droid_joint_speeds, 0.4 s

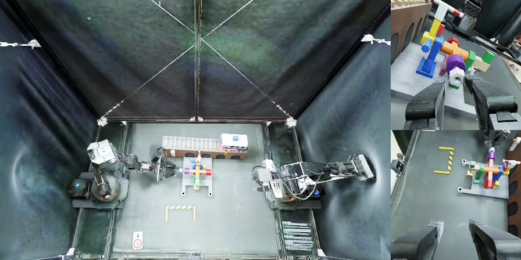R joints 6 -51 36 0 66 0, -26 -245 291, -6 61 -79, 99 12 1, 33. L joints 30 16 65 32 -77 -34, 86 92 96, -3 -99 -11, -87 -3 49, 19. Camera -228 7 1228, 44 0 -90, 0 -100 0

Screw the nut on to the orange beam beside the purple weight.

[0.02, 0.01, -0.01, -0.02, 0.01, 0.02, 0.46, -0.05, 0.00, 0.00, -0.07, 0.01, 0.55, 0.89]
